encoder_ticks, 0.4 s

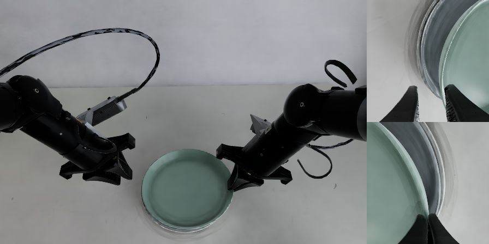R joints 23 103 -62 31 48 9, 287 -77 76, -1 43 -90, -9 -90 -43, 4. L joints -13 90 -56 -38 52 2, 285 134 104, 5 -46 -89, 13 -88 46, 23. Camera 12 10 523, 70 2 -71, 2 -100 -1
2308,3223,1345,2404,2591,2153,4,1899,3073,1413,1616,2637,2073,23

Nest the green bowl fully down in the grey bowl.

2308,3215,1338,2418,2579,2151,0,1899,3073,1413,1616,2637,2073,24
